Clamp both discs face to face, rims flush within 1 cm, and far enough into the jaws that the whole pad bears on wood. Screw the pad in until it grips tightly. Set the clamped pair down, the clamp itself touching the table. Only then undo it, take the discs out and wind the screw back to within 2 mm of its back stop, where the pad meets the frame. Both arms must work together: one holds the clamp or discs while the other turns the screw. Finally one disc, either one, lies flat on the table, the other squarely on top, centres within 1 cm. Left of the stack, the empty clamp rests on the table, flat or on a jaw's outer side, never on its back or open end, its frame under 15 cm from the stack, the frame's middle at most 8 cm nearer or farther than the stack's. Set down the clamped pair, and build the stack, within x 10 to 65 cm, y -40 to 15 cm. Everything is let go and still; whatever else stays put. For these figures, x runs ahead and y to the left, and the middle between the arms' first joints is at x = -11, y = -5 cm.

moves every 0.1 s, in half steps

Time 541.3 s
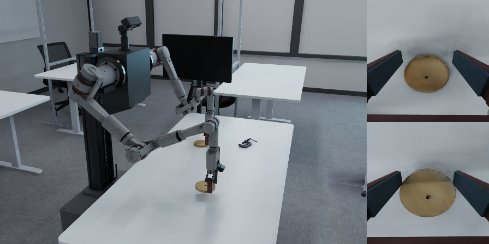C521 R532715596500600500466500406077e454671611 L537719737499600500466499406077e510682807

L498526501
L499522503
L492510503
L487504505
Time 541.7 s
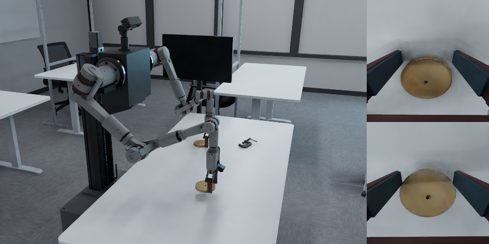C521 R532715596500600500466500406077e454671611 L536724737499600500466499406077e508683808

L485502505
L485500505
L485500505
L487500505
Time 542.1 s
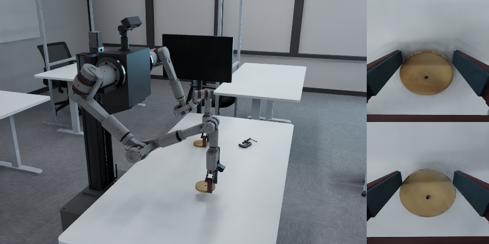C521 R532715596500600500466500406077e454671611 L533724738499600499466499406077e507684809

L494502502
hold
L500500500500500500489
L500500500500500500489
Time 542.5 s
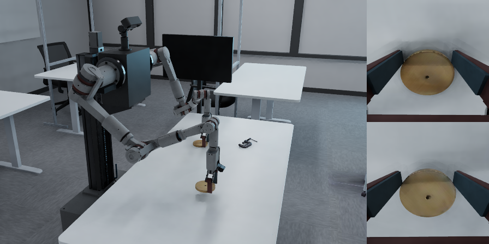C521 R532715596500600500466500406077e454671611 L533724738500600499466499406071e507684809

L500500500500500500491
hold
hold
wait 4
L500488500
